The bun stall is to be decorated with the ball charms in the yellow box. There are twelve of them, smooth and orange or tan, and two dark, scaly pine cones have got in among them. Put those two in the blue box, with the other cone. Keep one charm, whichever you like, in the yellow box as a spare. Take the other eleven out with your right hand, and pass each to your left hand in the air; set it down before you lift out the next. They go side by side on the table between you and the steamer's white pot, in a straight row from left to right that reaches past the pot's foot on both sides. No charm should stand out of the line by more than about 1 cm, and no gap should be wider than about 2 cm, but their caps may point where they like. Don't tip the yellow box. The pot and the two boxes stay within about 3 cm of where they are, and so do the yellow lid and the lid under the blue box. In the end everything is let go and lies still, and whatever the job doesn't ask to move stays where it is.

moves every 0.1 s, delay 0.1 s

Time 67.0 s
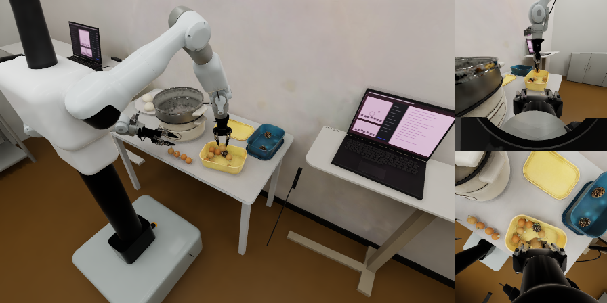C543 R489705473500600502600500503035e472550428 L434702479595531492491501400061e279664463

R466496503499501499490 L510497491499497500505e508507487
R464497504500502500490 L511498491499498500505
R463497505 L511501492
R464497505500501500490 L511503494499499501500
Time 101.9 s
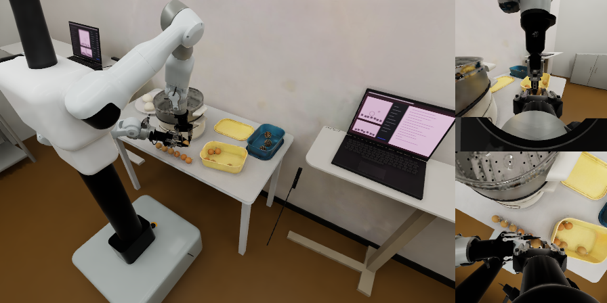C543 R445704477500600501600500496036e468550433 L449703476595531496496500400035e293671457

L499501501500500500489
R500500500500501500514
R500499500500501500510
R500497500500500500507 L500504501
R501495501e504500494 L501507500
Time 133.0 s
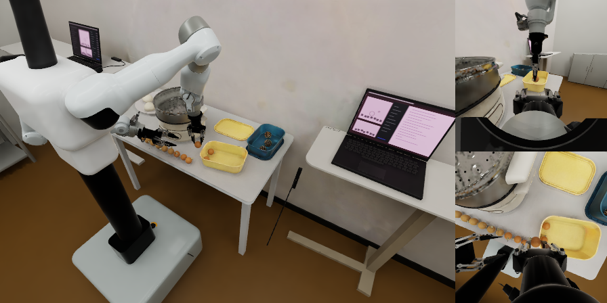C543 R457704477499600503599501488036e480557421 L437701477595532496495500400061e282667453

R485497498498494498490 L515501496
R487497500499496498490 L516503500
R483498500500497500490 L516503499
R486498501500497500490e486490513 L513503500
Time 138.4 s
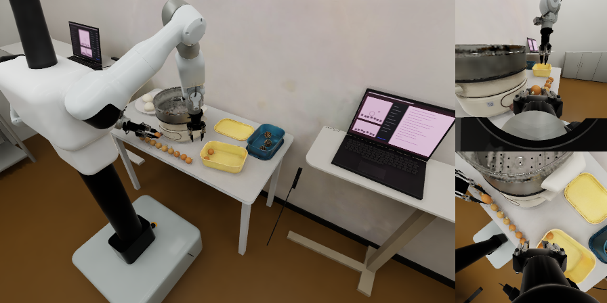C543 R460703481494600507594504533044e470548429 L399712506594530484483502401036e264652469

R516505503501492500500 L466508512
R516506503501492501500 L467507514499501501490
R515505503502492501500 L466508512499502501490
R516506503502493501500 L466508513
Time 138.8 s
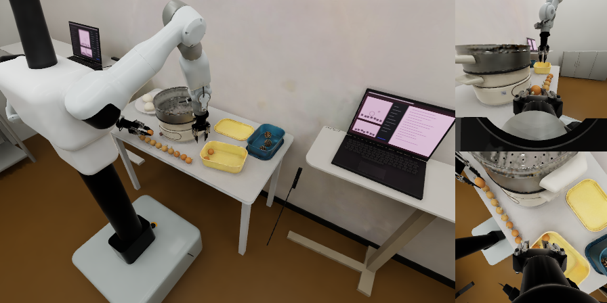C543 R466704482491599508589504545044e470549430 L387713512593530481480502402036e261648471

R515506502501493501500 L466508513499502501490
R516506503501493500500 L466508512499503501490
R515505503502493501500 L467508514
R515505503502493501500e508510496 L470504518500501501490
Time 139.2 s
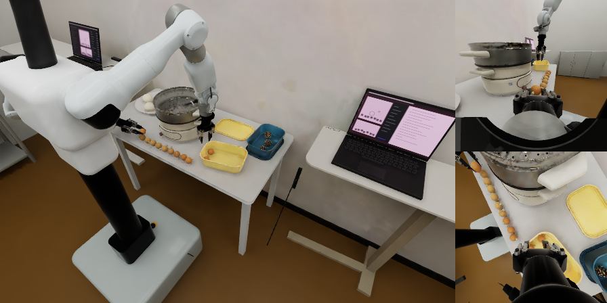C543 R471706484489599509583504555044e472552430 L374715518593531478477501403036e259645473

R515506502501493500500 L474508515
R512505503501494501500 L478512514500501501490
R508503502501497501500 L487510506
R508503501501498500500 L495512502
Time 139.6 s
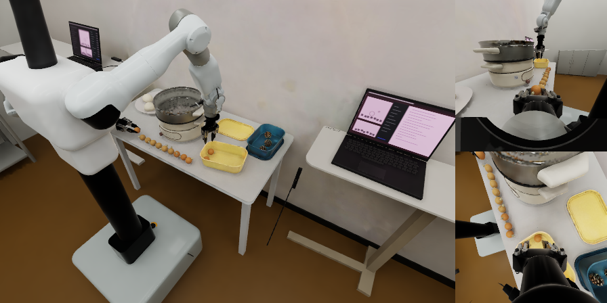C543 R475707485487599510578504562044e473554430 L365718523592532477476501403036e260644475

R505503500500497500500 L498515499
R506502500 L497517498e512513497
R505502501500499500500 L497513499e510511497
R504502501501498500500 L499509500
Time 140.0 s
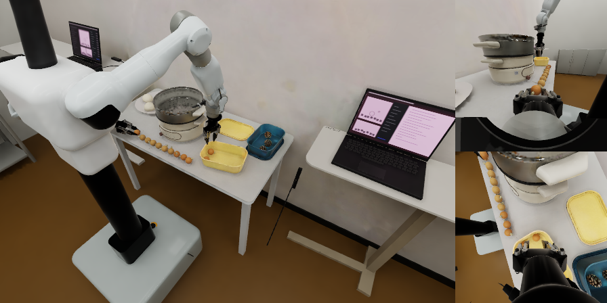C543 R477708485486599510576504565044e474555430 L365723523592532477475501403036e262647475

R504502500 L499508501
R504502500500499500500 L500509499
R504502500500498500500 L500509497
R504502500 L500509496
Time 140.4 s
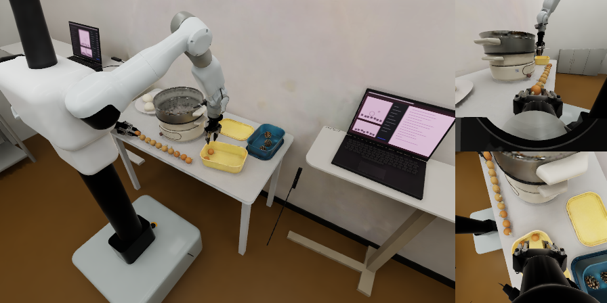C543 R478708485486598510574504567044e474556430 L364726524592532477476501403036e265649475

R504502500 L500507497
R502501500 L500505497
L500502497
L500502497
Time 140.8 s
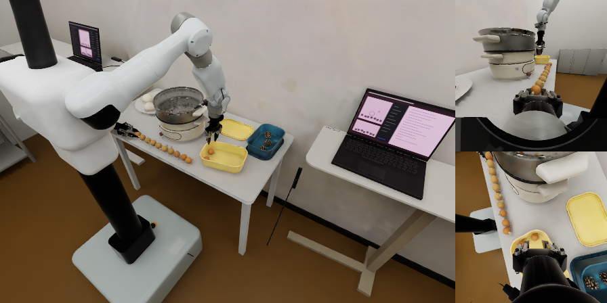C543 R478709485486598510574504567044e474556430 L364727524592532478476501403036e266650475

L500501497
L500501497
L500501497
L500501497
L500501498
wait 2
R498513502501497500500 L499501499499501500514
R495526502501494500500 L499501499499501500509
R492533501500495500500 L500500502500499500519
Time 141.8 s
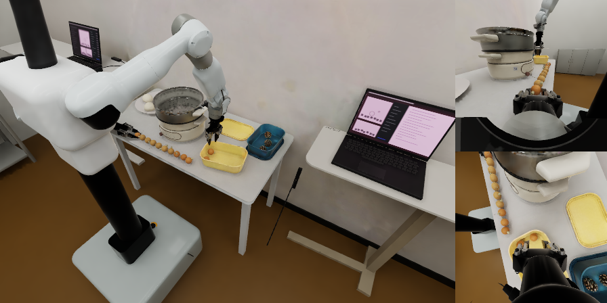C543 R478713486486598511571503570044e474560432 L364728523592532476474500403044e266650475

R492533502 L501498503501499499513
R494527502e505525504 L499494501500500499510
R495521501e506520501 L496491501
R497512502 L493481501
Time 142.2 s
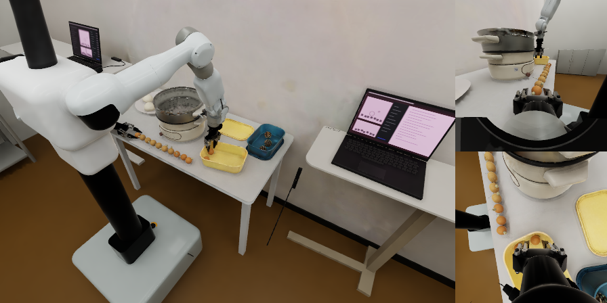C543 R476724486486598510570503572044e475568435 L365726524592531476475501403057e264649475

R498507500 L491474499
R499503500 L496472496
L502473493
R499501501 L513481486500499500500e488493488
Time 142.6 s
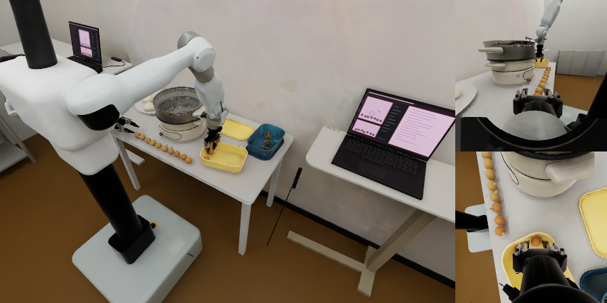C543 R476726486486598510570503572044e476570435 L363715524592531477475501403057e259644474

L520487483e492499486
L526492477499498500500
R500501501 L527494478
R500501501500500500479 L528495476500499499500
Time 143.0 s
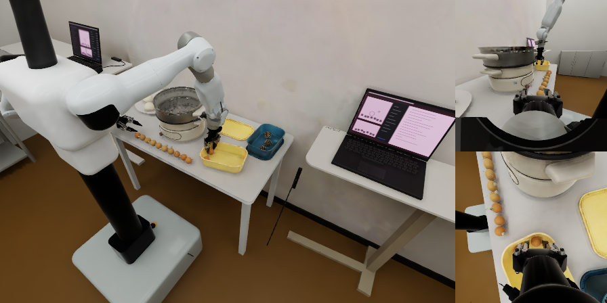C543 R476726487486598510570503572044e476571435 L373711518593532480478501402057e257644470

R500501500500500500479 L528495477500498499500
R499501500500500500486 L528496476
R499501500500500500489 L528496476499499500500
R500495499500500500489 L528495477499498500500
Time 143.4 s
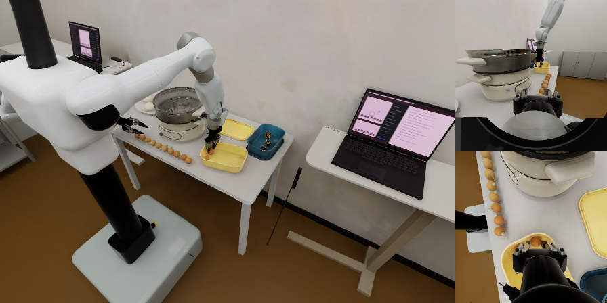C543 R476726487486598510570503572036e476570435 L385709511593532483481501402057e258646467

R501489499500500500489 L528495476499498500500
R504476498 L528496476499498500500
R508466497e506476480 L527495477
R507474499e506483483 L516497484
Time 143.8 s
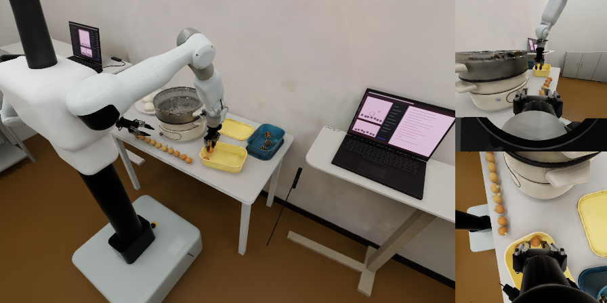C543 R477719485486599509569503572036e476565432 L396707503594532485485500401057e260650464

R503473500501503500490 L517497486500499499505
R501468496499504500490 L523496486500497500505
R502475499500503500490 L519495485
R498483499500507499490 L519494486
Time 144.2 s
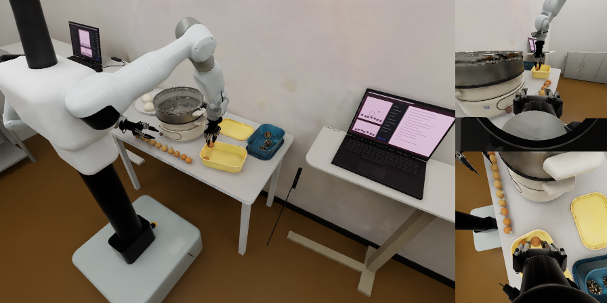C543 R477709485486599510572503569036e477558427 L403706497594531487486500401062e263653461

R491486493498512499490 L524496486501498500500
R484488494498515499490 L531491481
R482492496498517498490e501494492 L531491480500498499500
R479496494497518498490 L531491483
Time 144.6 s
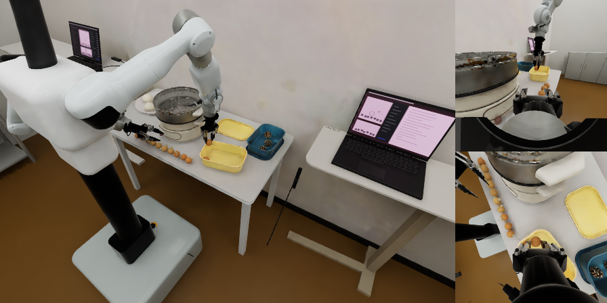C543 R473706482491599508585503552036e477554424 L413705491594532490490500401062e267657458

R477496494497518499490 L531491481500498499500
R478496493497517499490 L530491483
R479496494497517498490e485487513 L530491480500498499500
R479496494497517498490e479484519 L531492482
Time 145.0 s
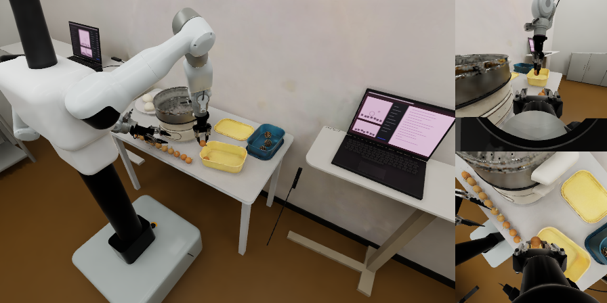C543 R464705479495600506597503526036e475552425 L425703484594532493493500400062e275663454

R481496493497516497490 L531492481500498499500
R481496493497515497490 L531494486
R479497495497513498490 L529497487
R486497499499507499490e488493510 L519499495
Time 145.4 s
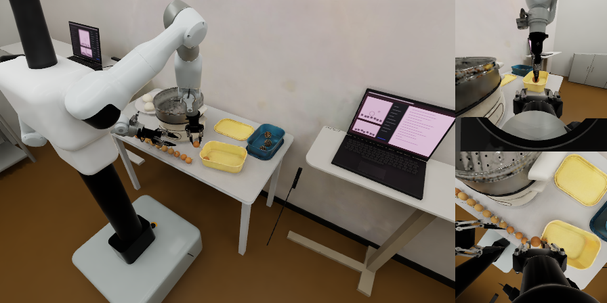C543 R456704476500600502600500503036e470549430 L437701477595531495495500400062e283668451

R487498500500504500490e490494509 L516502498
R488498499499504499490 L516504500500499500500e516507496
R487499499499503499490 L516503499e516506497
R489498501500502500490 L513504499
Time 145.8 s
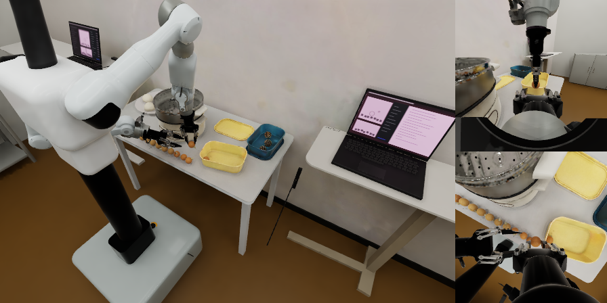C543 R451704476501600501600499497036e467548433 L443702475595531495495500400062e288670450

R494499500e504503497 L508502501
R495499501e506504496 L507502501
R492500500 L507502502
R491500499 L509502501
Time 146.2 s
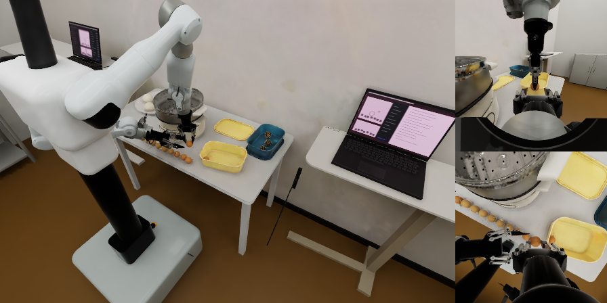C543 R449703476501600501600500496036e467548433 L446703475595531495495500400062e292671450

R492500499 L508502501
R492500500e504505499 L508502501
R494500500e506506497 L506502501e503500509
R496501499 L504501501e500499509
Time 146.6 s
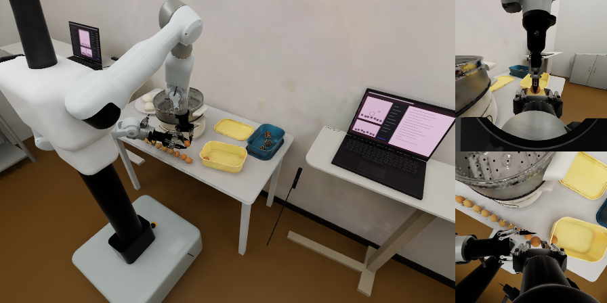C543 R446703477501600501600499496036e467549433 L449704475595531495495500400062e294672451

R499500498
R499500499
hold
L500499502
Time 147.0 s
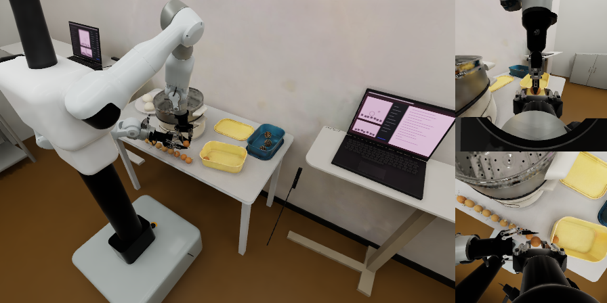C543 R445703476500600501600500496036e468550433 L449704476595532495495500400062e294672452

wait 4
L500499500501500500462
L500499500501500500462
L500500499500500500472
L500500500500500500489
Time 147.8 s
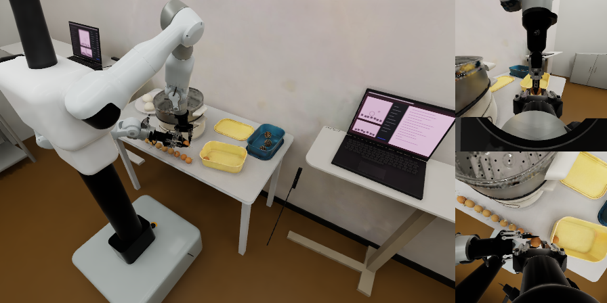C543 R445703476500600501600500496036e468550433 L449704476595531496495500400036e294672453

L500500500500500500489
L500500500500500500489
R500500499500500500514
R500499499500500500510
R500499500500500500507 L500504500
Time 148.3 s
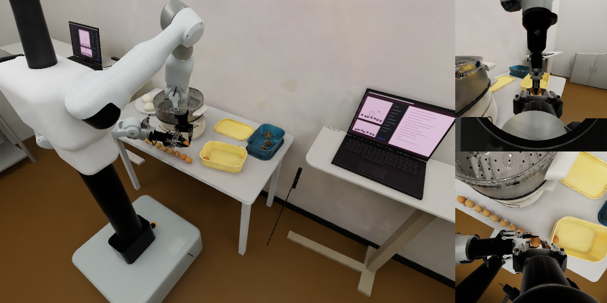C543 R445703476500600501600500496044e468550433 L449704476595531496495500400036e294672453

L500508500
R501498501 L496515502
R501498501 L493519504
R501497501 L483518509
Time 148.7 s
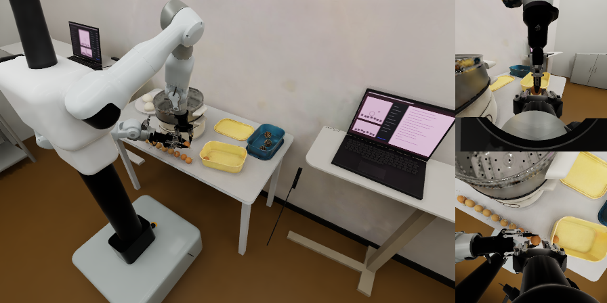C543 R445703476500600501600500496044e469550432 L448707477595531496495501400036e292671454

R500497500e504502496 L475514512499501501490e481492511
R500496500e504501495 L469511514499502501490e476490512
R499497500 L467509514
R500496499 L467506515499502501490
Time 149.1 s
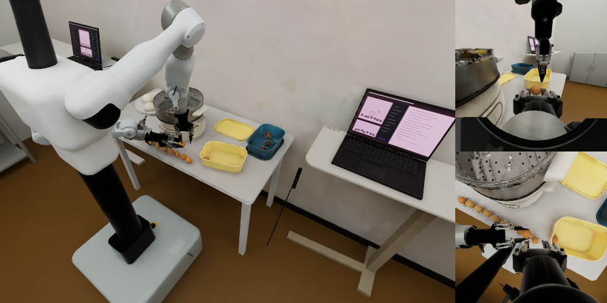C543 R446702476500600501600500495044e469549431 L438710484595531494493501400036e286668458

R500495500 L466506513
R501495501 L467505515500502501490
R501495500 L466506514
R502495500 L467505515499501501490
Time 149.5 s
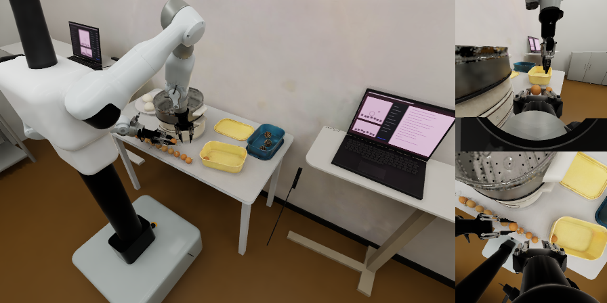C543 R446700476500600501600500496044e469548430 L425711491595531491490502401036e277663461

R503495500 L466507514499502501490
R505495500 L466507515
R505494500 L465508516499501501490
R506494500500500499509 L466508514499502501490
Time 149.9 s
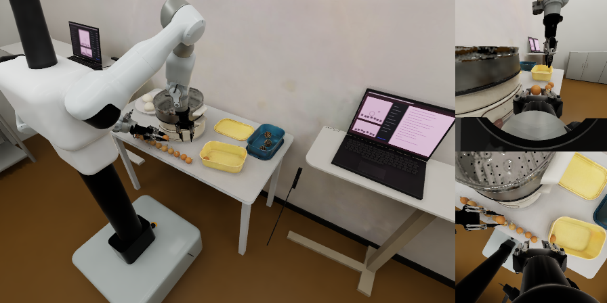C543 R448698476500600501600500496044e469547429 L413711497595530488487502401036e270658465

R506495500500500499509e495492499 L466508515
R507495500500500500510 L466507515499502501490
R508495500500500500506 L465508514
R509495501500500500508 L465508517499501502490
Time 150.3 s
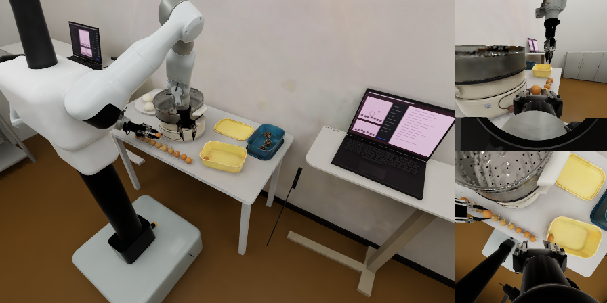C543 R450696476500600501600500496056e469545428 L401712505594530486484502401036e264652468

R509496500500500500506e495493499 L465508515499502502490
R510496500500501500508e494492500 L465507516
R511496501500500499506 L465508516499501501490
R511496501500500499508 L465508515
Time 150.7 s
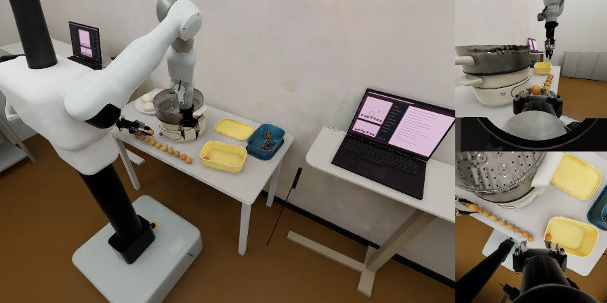C543 R453695476500600500600500495064e468543427 L388712512594530483481502402036e260647471

R510496500501500499506 L465508516499501501490
R510496500501500500508e494492500 L465507515499502502490
R508496500500500500506e492491502 L466507517
R511496500500500499508 L467505519500501501490e499497503
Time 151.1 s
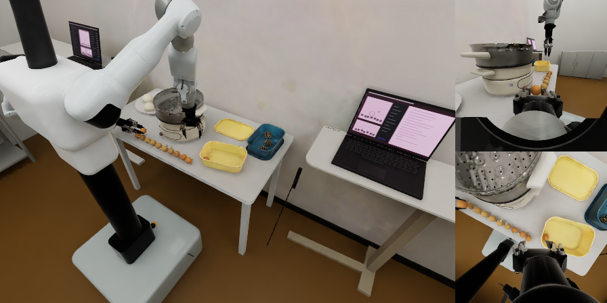C543 R457693475500600501600500495073e467541426 L375714518593531480479501402036e258644473

R509496501500500500506 L467504519500502500490e501499503
R508497500500500500508e494494502 L468503521
R508497501500500499506e491493504 L468503522500501501490
R508497500500500499508 L472507519
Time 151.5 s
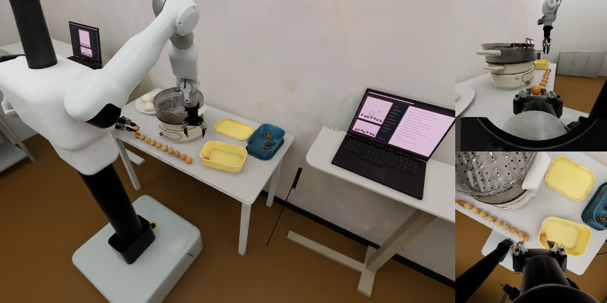C543 R459692475500600500600500495082e466539426 L362715524592531477475500403036e258643475

R506497501500500500506 L477510517
R505498500 L486508509
R504499501e493495504 L493512505
R503499500e491494505 L497515502
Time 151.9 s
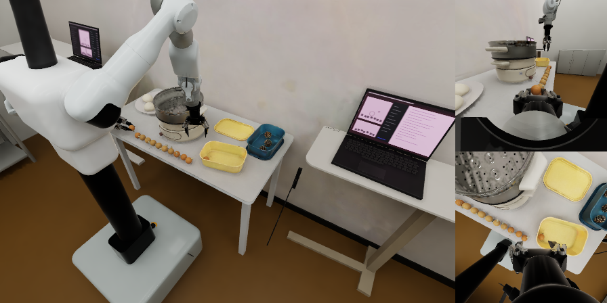C543 R461692475499600500600501495087e465538426 L356718529592532477476501403036e260644477

R504498500 L497516501499501500490
R503498501 L497512501
R503499501 L498510502
R503499501 L499510500
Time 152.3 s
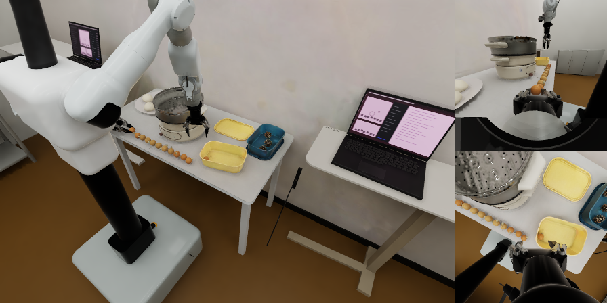C543 R462691475500600500600500495087e463537427 L355723530592531476475501403036e264647478

R502499500 L499509499
R502499500 L499508500
R503499500e495496502 L499509500
R503499500e494496503 L500507499
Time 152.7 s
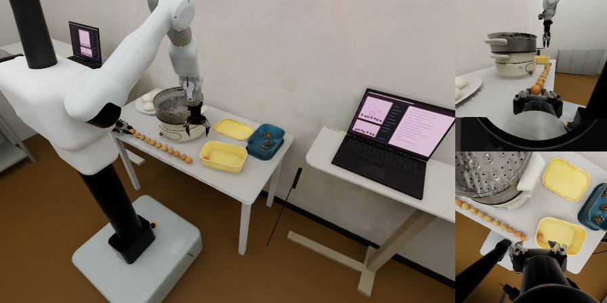C543 R462691475500600500600500495087e463537427 L355727530592531476475501403036e265648478

R503499501 L500504499
L500502499
hold
hold
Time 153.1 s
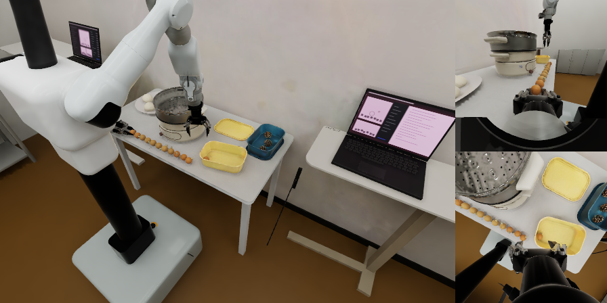C543 R463691475500600500600500495087e462536428 L355728529592531476475500403036e266649478

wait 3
L500500500500500500514
L500500500500500500509
L500500500500500500505
hold
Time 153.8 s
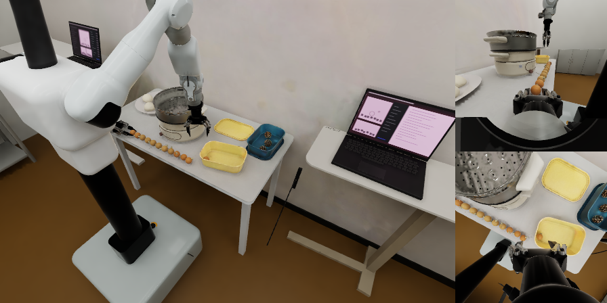C543 R463691475500600500600500495087e462536428 L355728529592531476475500403044e266649478

hold
hold
L500500500500500500514
L500500500500500500514
L500500500500500500510
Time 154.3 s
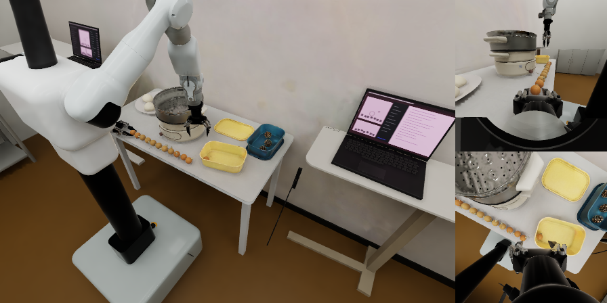C543 R463691475500600500600500495087e462536428 L355728529592531476475500403055e266649478

hold
hold
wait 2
L499496500
L498492500
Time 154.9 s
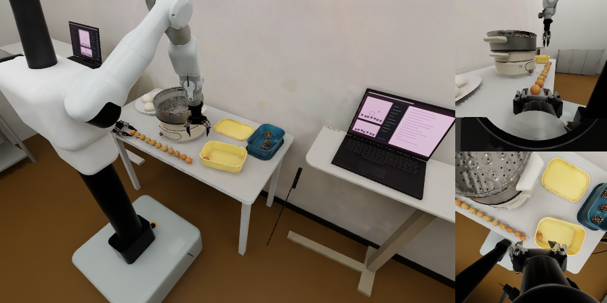C543 R463691475500600500600500495087e462536428 L355727529592531476475501403057e265648478

L494482501
L491477500
L488470500
L487464500
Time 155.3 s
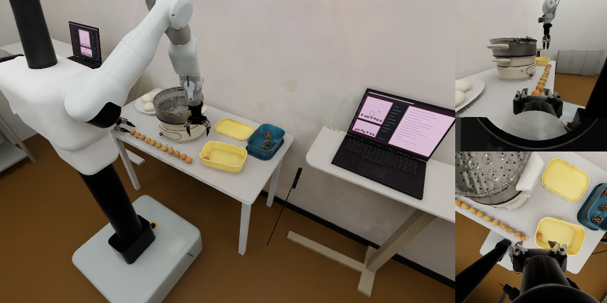C543 R463691475500600500600500495087e462536428 L353717531592531476475501403057e260643478

L484463500500500500522
L483463500500500500522
L484470500499500501525
L486475500499500501513
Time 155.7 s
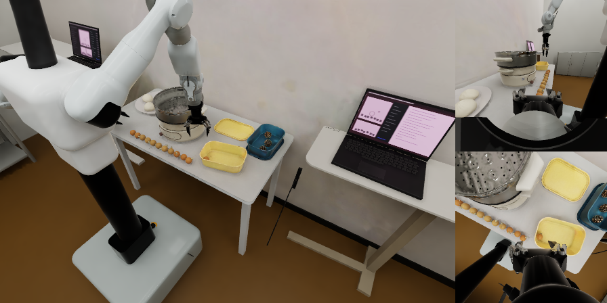C543 R463691475500600500600500495087e462536428 L346702533592531477475501403081e252633478

L492488498499500500507
L496498496e496491502
L499502495e498494502
L498503497
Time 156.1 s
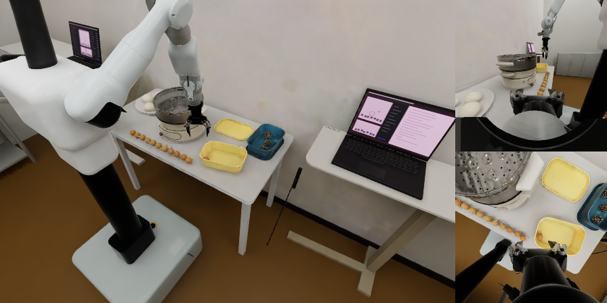C543 R463691475500600500600500495087e462536428 L345699533592531476475501403088e249628479

L499502497
L499501498
L499501498
hold
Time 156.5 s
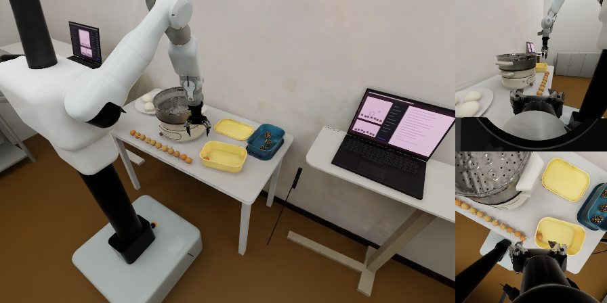C543 R463691475500600500600500495087e462536428 L345699532592531476475501403088e249627479

hold
hold
hold
hold
